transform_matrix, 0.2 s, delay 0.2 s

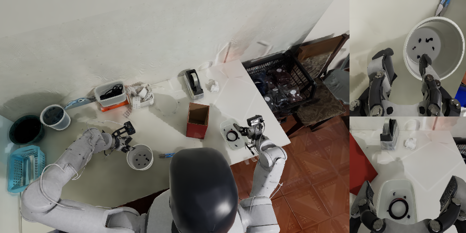R 455 -352 188, 93 24 -28, 26 -97 1, 120. L 395 270 117, 12 -51 -85, -87 -48 16, 42. Camera 42 48 1188, 42 -3 -91, -9 -100 -1
right matrix: 0.263 0.256 0.930 0.455 0.083 -0.967 0.242 -0.352 0.961 0.013 -0.275 0.188; gripper: 0.120
left matrix: 0.485 -0.866 0.123 0.395 -0.720 -0.475 -0.505 0.270 0.496 0.157 -0.854 0.117; gripper: 0.042

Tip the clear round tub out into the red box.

left matrix: 0.486 -0.866 0.121 0.392 -0.719 -0.475 -0.508 0.264 0.497 0.160 -0.853 0.087
